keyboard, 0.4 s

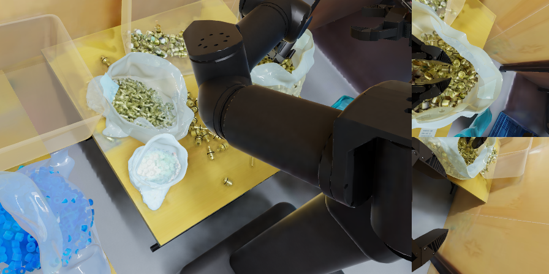R 609 693 825, -68 56 47, 56 -1 83, 94. L 378 752 703, 29 84 45, 84 0 -54, 28. Camera 884, 22 85 48, 97 -25 0

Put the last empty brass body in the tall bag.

L> a12 r59 s28 k1 e1 j1
